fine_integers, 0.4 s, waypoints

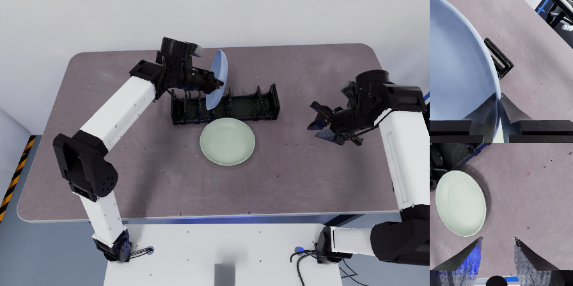R 283 -251 221, 29 40 -87, -37 -79 -49, 30. L 434 7 247, 36 -74 -57, -65 -64 42, 3. Camera -87 6 818, 49 2 -87, 1 -100 -2
28345,-25055,22107,-25777,6095,-2710,2972,43353,684,24681,22078,-6622,8247,345

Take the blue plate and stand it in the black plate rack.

28357,-25072,22114,-25784,6093,-2698,3088,44792,1350,25101,22172,-5590,7972,0
